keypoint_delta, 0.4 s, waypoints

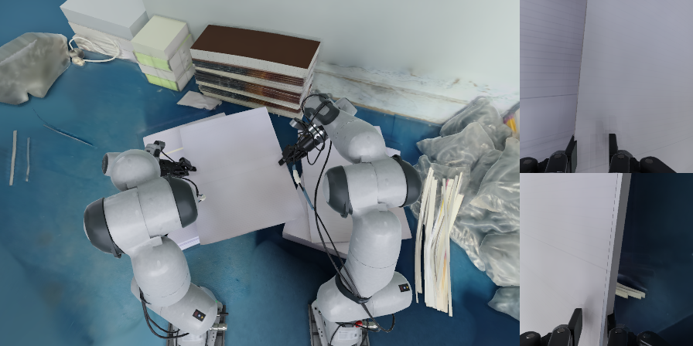R 93 1069 624, -67 68 -31, 62 73 27, 27. L -291 1079 589, 61 72 32, 67 -69 27, 31. Camera 1237, 0 88 47, 100 1 0

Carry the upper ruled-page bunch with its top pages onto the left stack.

R436498515518522508485482494 L448502498487513492529472510
